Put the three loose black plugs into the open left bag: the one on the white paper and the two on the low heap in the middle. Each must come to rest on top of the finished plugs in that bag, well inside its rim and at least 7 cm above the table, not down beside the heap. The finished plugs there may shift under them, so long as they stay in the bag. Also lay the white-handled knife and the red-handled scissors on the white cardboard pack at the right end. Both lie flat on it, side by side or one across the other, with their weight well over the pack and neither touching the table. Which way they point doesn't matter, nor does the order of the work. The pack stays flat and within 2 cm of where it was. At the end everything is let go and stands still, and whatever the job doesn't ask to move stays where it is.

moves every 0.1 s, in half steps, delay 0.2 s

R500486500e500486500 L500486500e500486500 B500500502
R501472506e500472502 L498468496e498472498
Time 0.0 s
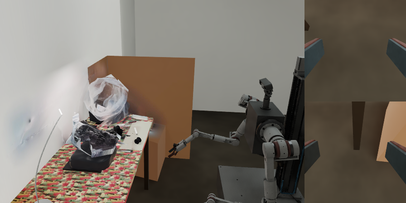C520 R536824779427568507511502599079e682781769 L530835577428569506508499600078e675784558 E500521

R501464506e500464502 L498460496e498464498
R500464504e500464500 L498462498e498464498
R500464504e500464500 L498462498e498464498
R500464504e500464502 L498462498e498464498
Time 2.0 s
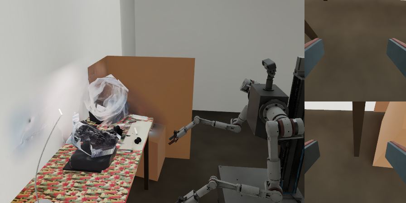C520 R536790779427568507511502599079e682748769 L530801577428569506508499600078e675750558 E500521

R500464502e500464502 L500464500e500464500
R500464504e500464500 L500462498e500464500
R500464504e500466500 L498464498e500464498
R500464502e500466500 L498464500e500466498
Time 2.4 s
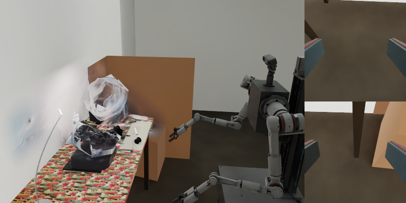C520 R536784779427568507511502599079e682742769 L530795577428569506508499600078e675744558 E500521

R500464502e500466500 L500462498e500466500
R500464502e500464500 L500462498e500464500
R500464502e500464500 L498464500e500464498
R500464502e500464502 L498464500e498464498
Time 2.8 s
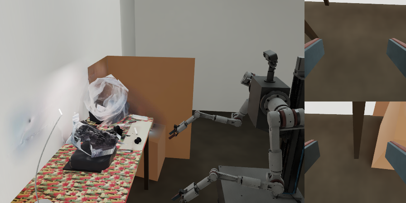C520 R536776779427568507511502599079e682734769 L530787577428569506508499600078e675736558 E500521

R500468504e500468502 L498466498e500468500
R500482504e500482500 L500480498e500482500
R500494502e500494500 L500492498e500494498
Re500500500 Le500500498
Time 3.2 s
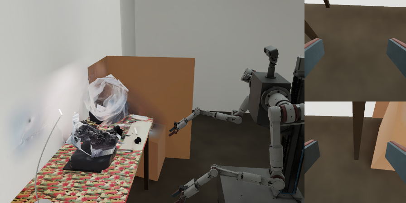C520 R536770779427568507511502599079e682729769 L530782577428569506508499600078e675731558 E500521

Re500500500 Le500500500
Re500500502 Le498500500
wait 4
R507478489 L495474509
R512456478500500498500 L492446517
R518426466500500496500 L487410526500502498500
R523404455 L484388534
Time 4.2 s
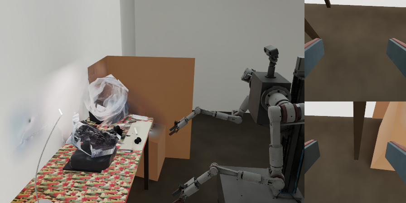C520 R537767778427568507510501599079e682728768 L529778577428569506508500600078e673730558 E500521

R522392451500500498500 L476376539500502500500
R526392449500500496500 L478374539
R524390449500500496500 L478370539500502500500
R526390449501500494500 L480372539500504498500
